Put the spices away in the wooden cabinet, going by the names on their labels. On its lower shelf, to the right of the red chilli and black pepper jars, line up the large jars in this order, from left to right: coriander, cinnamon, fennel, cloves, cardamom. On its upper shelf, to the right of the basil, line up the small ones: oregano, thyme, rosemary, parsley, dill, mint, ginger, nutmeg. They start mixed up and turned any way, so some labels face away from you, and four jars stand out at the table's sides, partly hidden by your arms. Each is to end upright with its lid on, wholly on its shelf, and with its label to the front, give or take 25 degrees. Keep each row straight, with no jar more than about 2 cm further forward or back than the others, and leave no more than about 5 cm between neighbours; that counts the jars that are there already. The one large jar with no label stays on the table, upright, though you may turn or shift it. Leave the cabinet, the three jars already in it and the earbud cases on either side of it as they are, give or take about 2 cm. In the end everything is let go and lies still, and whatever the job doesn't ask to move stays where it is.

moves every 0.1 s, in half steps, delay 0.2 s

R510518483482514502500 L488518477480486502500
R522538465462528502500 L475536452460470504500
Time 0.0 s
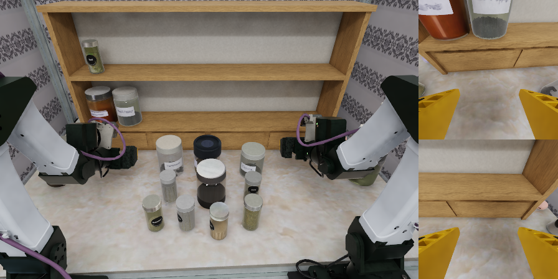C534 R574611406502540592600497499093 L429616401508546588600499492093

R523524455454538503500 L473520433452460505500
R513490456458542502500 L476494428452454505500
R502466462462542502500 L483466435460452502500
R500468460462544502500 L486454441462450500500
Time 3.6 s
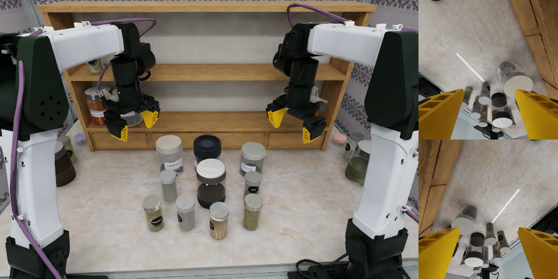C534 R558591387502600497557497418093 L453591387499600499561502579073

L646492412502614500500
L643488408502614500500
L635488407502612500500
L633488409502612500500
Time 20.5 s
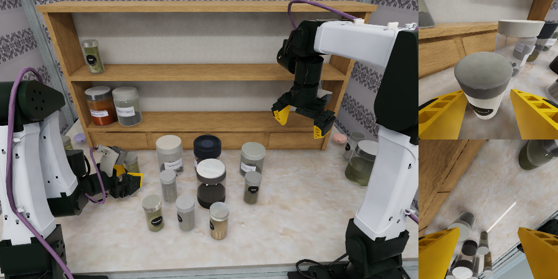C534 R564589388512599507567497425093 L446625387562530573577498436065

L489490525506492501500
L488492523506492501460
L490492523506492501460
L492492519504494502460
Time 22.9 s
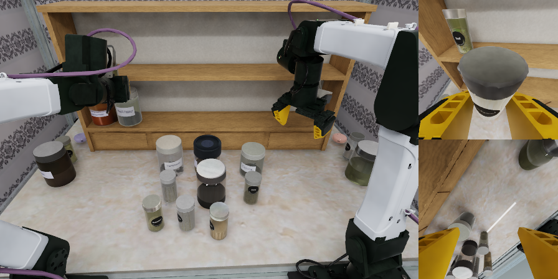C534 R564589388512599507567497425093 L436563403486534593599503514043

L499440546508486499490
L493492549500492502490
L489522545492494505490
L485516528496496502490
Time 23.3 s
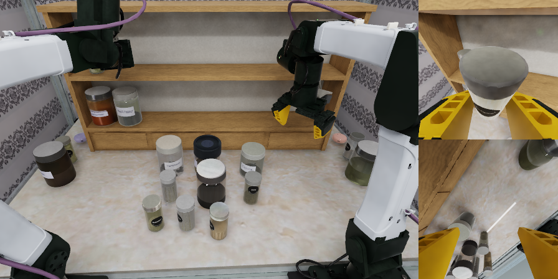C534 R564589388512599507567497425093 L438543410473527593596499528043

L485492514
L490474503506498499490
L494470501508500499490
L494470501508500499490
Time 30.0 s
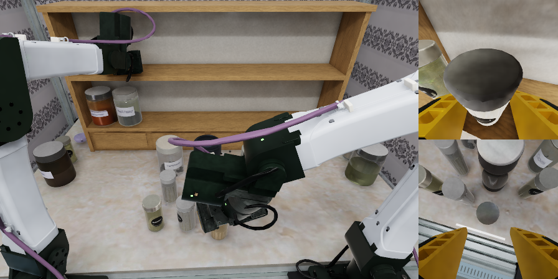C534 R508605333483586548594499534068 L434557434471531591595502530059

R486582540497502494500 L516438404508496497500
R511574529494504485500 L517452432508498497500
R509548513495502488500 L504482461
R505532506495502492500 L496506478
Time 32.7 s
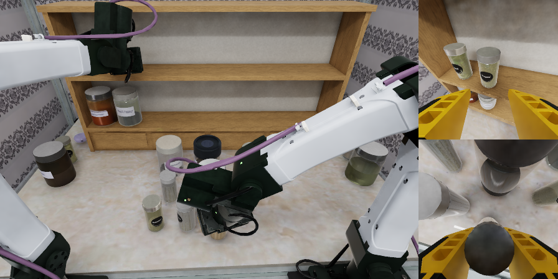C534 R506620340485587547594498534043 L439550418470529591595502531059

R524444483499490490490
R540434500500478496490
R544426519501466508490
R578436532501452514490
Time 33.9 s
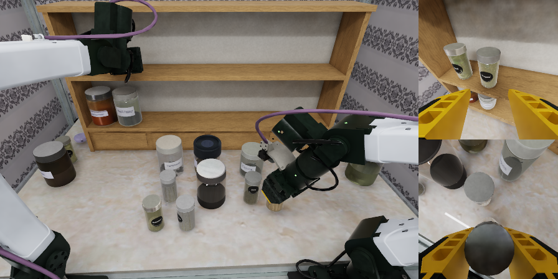C534 R544611355476589538582498557043 L439550418470529591595502531059

R567464624527446509490
R575458639527450509490
R579458640527454507490
R581462636523460508490
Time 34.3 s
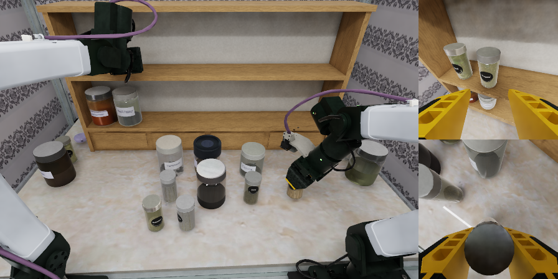C534 R561614369472591531577502564043 L439550418470529591595502531059

R582466626519464508490
R573468615519472506490
R564468608521480506490
R537492581521486506490
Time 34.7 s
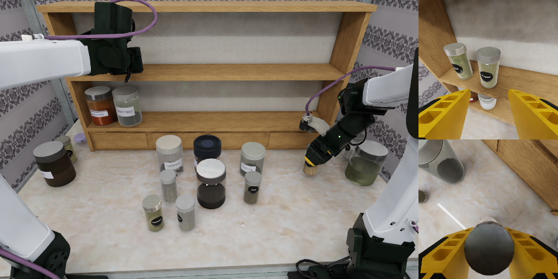C534 R577613389468590530571501571043 L439550418470529591595502531059

R516516559521490506490
R494530519511492509490
R484532500505494510490
R481516496505494512490
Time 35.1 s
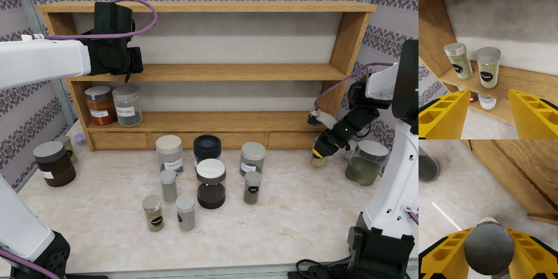C534 R588617402468590531568500573043 L439550418470529591595502531059

R484502504507494509490
R487498505509494509525
R487498505507494507525
R487498505507494507522
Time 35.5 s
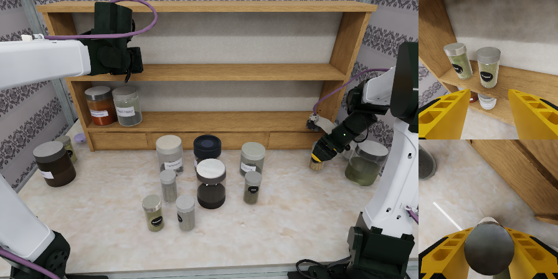C534 R587620401467590529568501573043 L439550418470529591595502531059

R487496505509494507500
R488496505509496507500
R492496503507496505500
R493464487502494504500
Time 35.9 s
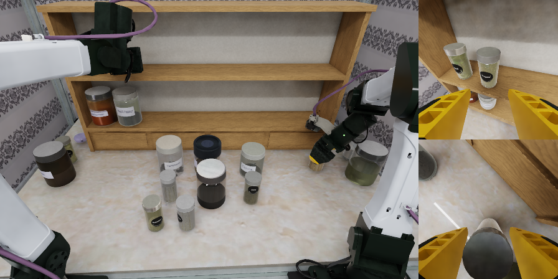C534 R586620401465589530568502574067 L439550418470529591595502531059

R492436467496490504500
R509412471500502504500
R522386484509514505500
R531366505527550509500
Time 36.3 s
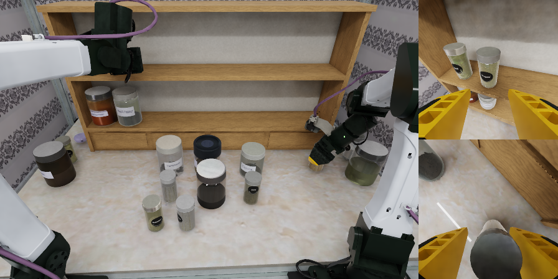C534 R585619399461588528565505576067 L439550418470529591595502531059

R530360517538578518500
R526362503547610525500
R530366495556628530500
R533384486567638529500
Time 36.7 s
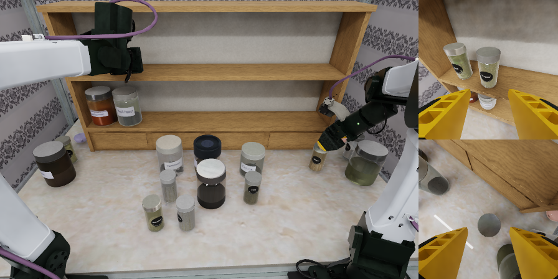C534 R589603398466582547580499560067 L439550418470529591595502531059

R537392488579642524500
R528432499574626516500
R529460507570612513500
R530482515565600509500
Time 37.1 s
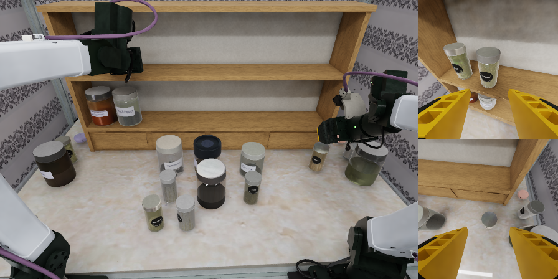C534 R588593391496564577600499506067 L439550418470529591595502531059

R524488514565592507500
R518484518563580505500
R514488519559574506500
R516490518553568506500
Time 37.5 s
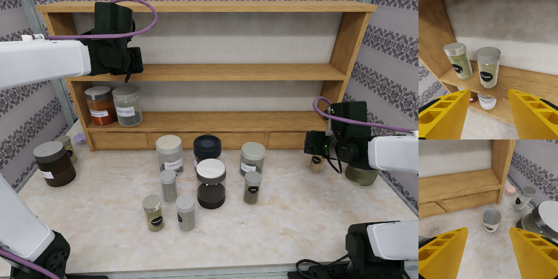C534 R584602390524551583596500472067 L439550418470529591595502531059

R510492519551564507500
R508498515545558503500
R501510512538554500500
R498520504521538494500
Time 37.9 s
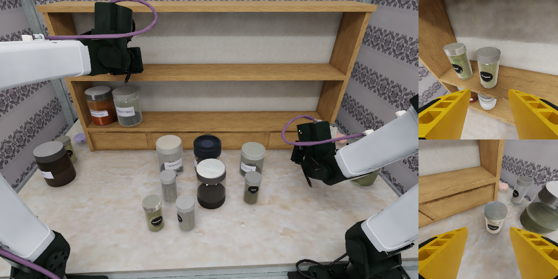C534 R581612393543542580588500452067 L439550418470529591595502531059

R494524503509524491500
R501496506512518495500
R503476510518516498500
R505464512522516500500
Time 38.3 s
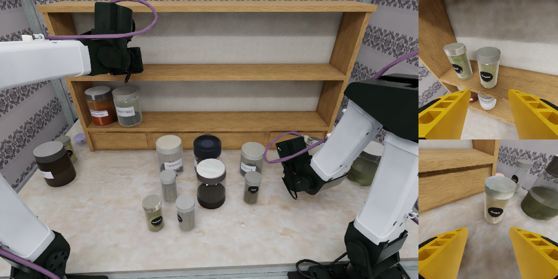C534 R580622391553542574583493444067 L439550418470529591595502531059

R503462512520516500500
R503464512520514500500
R503466512520514500500
R505472508516512498500
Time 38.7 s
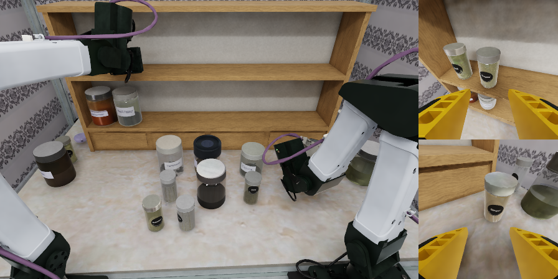C534 R579623391554541573582493443067 L439550418470529591595502531059

R508480503512510499500
R506486501506508497500
R504494500
hold
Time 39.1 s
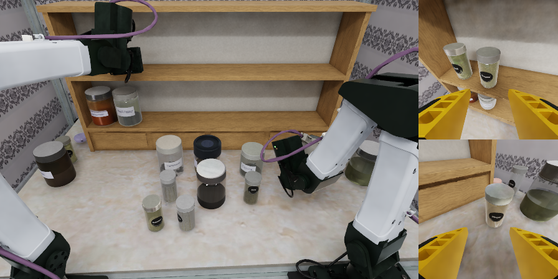C534 R580620393557536574580497440067 L439550418470529591595502531059

R502504496
R502504496
R500506498
R500506496
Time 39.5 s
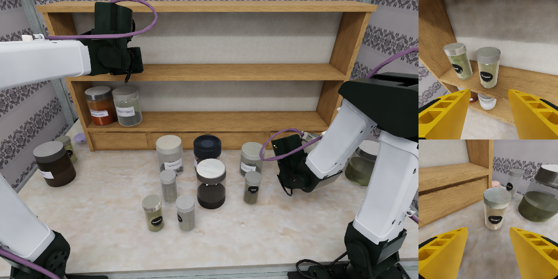C534 R580619393559534573578498438067 L439550418470529591595502531059

R500506496
R502506498
R500504498
hold
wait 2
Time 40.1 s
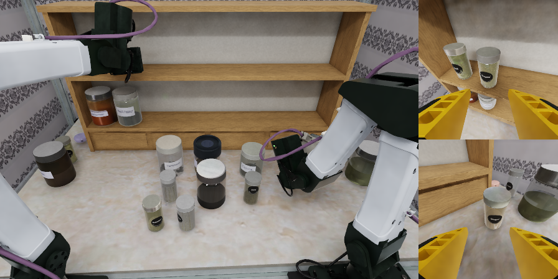C534 R580619393559535573578497438067 L439550418470529591595502531059

hold
hold
R502488520512494503500
R504474538523488506500
R517474548526488503500
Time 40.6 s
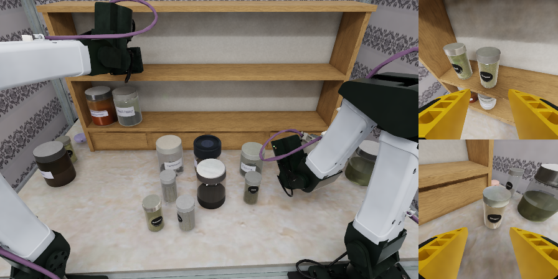C534 R580619393559535573578497438067 L439550418470529591595502531059

R532478551526490499500
R542492552520494496500
R542502552517496492500
R542520536505500493500
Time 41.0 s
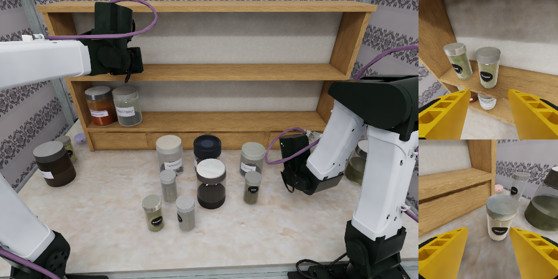C534 R582618398557530577580502440067 L439550418470529591595502531059

R541530522495502494500
R526512513
R513500511
R503492512506498499500
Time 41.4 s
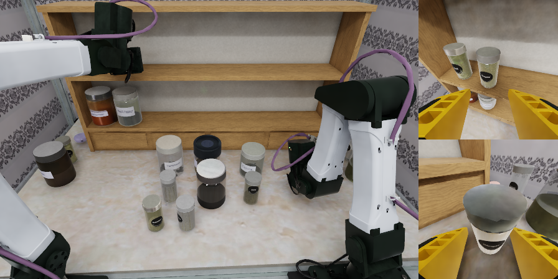C534 R590626401560531574578497438067 L439550418470529591595502531059

R501490512506498499500
R503492510506498499460
R503492506504498500460
R502496502504500500460
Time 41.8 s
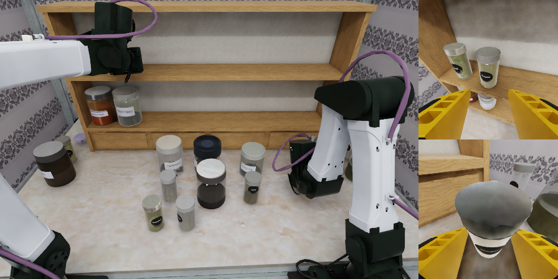C534 R591626402560531574579496438067 L439550418470529591595502531059

R502496500502500500460
R502496500502500500460
R502496500502502500460
R501496486490500497490
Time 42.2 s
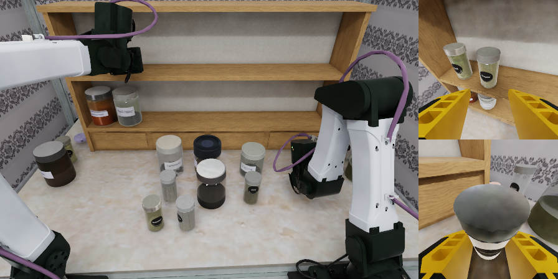C534 R591626403559530575579497439043 L439550418470529591595502531059

R499496472477500494490
R486462477473492495490
R474430485471482495490
R453396491478468498490
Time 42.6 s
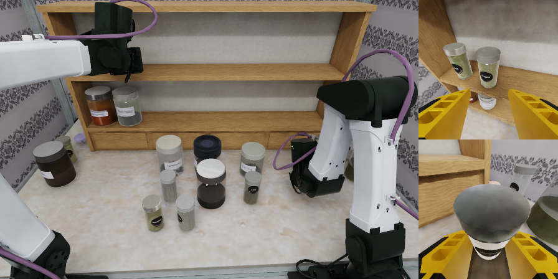C534 R591625402559532574579494439043 L439550418470529591595502531059

R429384495480454498490
R415378497482446500490
R411376497484444500490
R413376493484444500490
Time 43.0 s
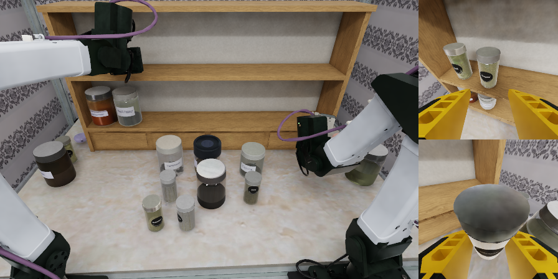C534 R586605403548533581587494451043 L439550418470529591595502531059

R415374491486444499490
R412374489486444499490
R412372489488444499490
R413374493490446501490
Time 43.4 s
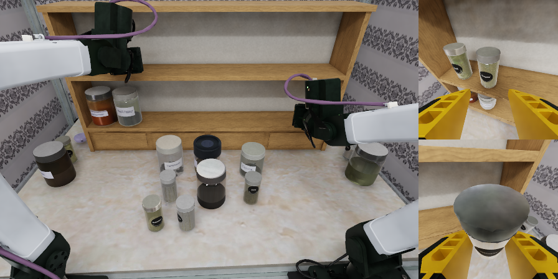C534 R574581405526533590596496473043 L439550418470529591595502531059

R415376493492448501490
R427374494500456502490
R437374497506462503490
R452408517508472503490
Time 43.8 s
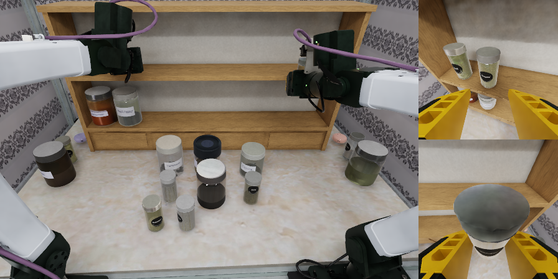C534 R564558408505533594600497496043 L439550418470529591595502531059

R461434534511480505490
R476486541502490502490
R488516539494496501490
R496504523
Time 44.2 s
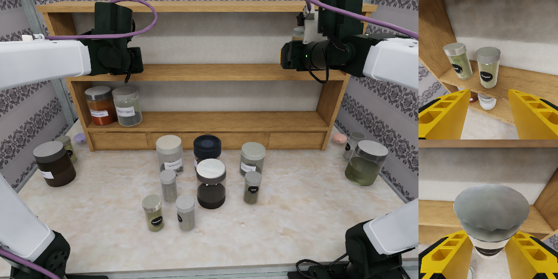C534 R558545412494529595600499507043 L439550418470529591595502531059

R499478508506498503490
R498458498511498505490
R496454496513496505490
R496454496513496505490
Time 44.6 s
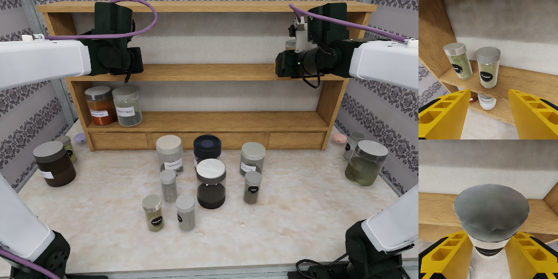C534 R557552417494536593600498507043 L439550418470529591595502531059

R496454496513498505490
R498458496512498503490
R497466494510498503490
R497476494506498501490
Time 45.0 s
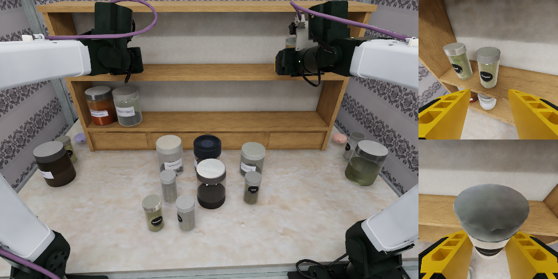C534 R557550417493534594600498508043 L439550418470529591595502531059

R499482494
R501484494
R501490494
R500498496
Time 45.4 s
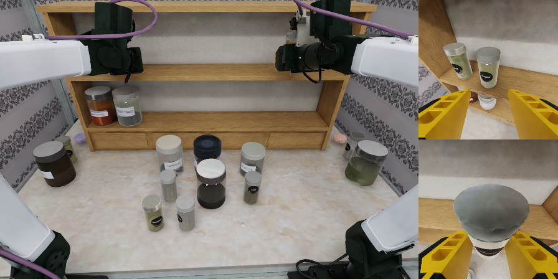C534 R557548417492532595600499508043 L439550418470529591595502531059

hold
R500506500
R500506500
R500506500
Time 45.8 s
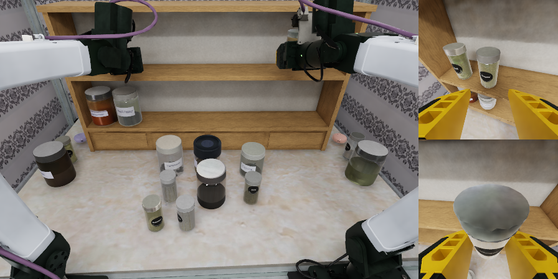C534 R557546416492530595600499509043 L439550418470529591595502531059

R500506500
R500506500
R500506500
R500506500
R500506500
R499506528504500502490 L498494480506508497534
R500504556510500503490 L494490462514516497534
R498526573508500503490 L478506426516524496517
R496552579502500502490 L465502401522530498500
R493562571498498500490 L450506393526534499500
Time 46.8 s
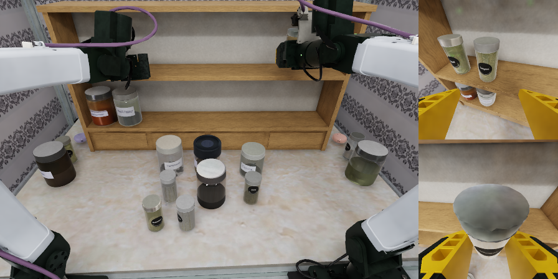C534 R557546419492528596600499509043 L439555415474531592596502526092

R493558565496498498490 L451516401526538501500
R494548559 L457536414523542506500
R496538555496500498490 L462552424519546510500
R495522549 L460558430520544514500
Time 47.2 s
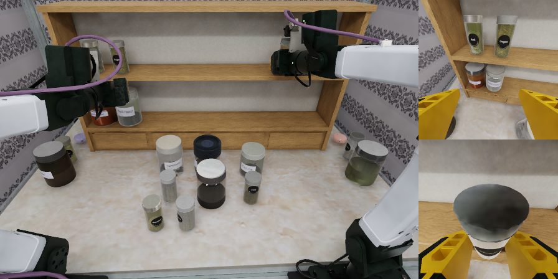C534 R556555429492531595600499509043 L429564397486526596599498515092

R499528546 L458556430520544516500
R499520532 L455556438516538514500
R502512520500500500490 L452558445514532515500
R501512512 L461546454512528517500
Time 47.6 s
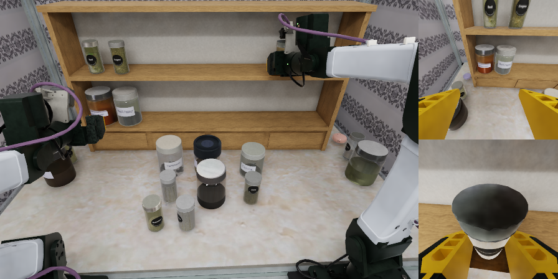C534 R555556434492530595600499509043 L415581385496525597600500504092

R501512512 L466536459514524519500
R501512512 L470516467516524522500
R501512512 L468510467519524528500
R501512512498502500520 L459512474519520530500
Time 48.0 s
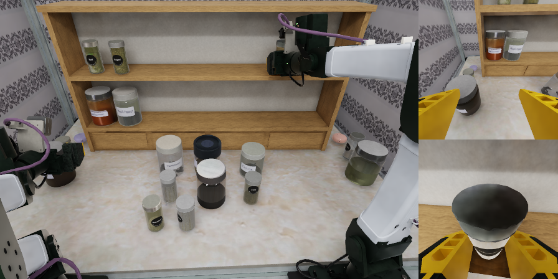C534 R555556435492530595600499509043 L403593376499524597600502501092

R503512512498502500520 L451520477517518530500
R501510512498502500518 L447528492513514527500
R503516508 L444530502510510523500
R503524506494500499500 L457532509508510517500
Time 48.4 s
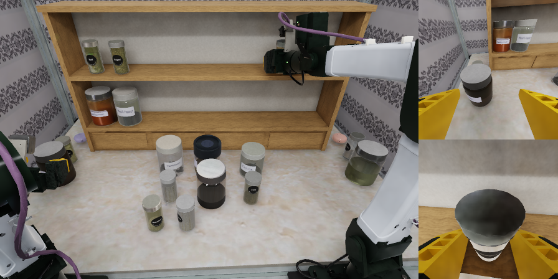C534 R555554435492528596600499509062 L392602371500523597600505499092

R502522502494500499500 L461534512505508512500
R502516500 L473534507500506502500
R498516498 L484540500495504490500
R498516498 L490522499497504494500
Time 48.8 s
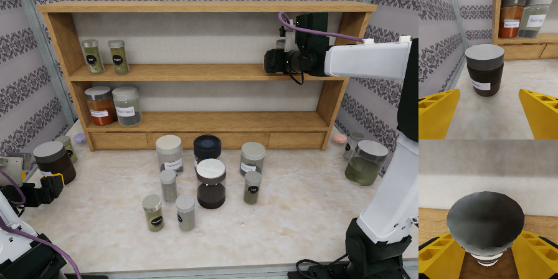C534 R556555436492528596600499508062 L387614371502526596600502497092

R498516498 L492506501
R498516498 L494492503504504504500
R498516498 L494490503504504504500
R498514498 L494490503504504504500
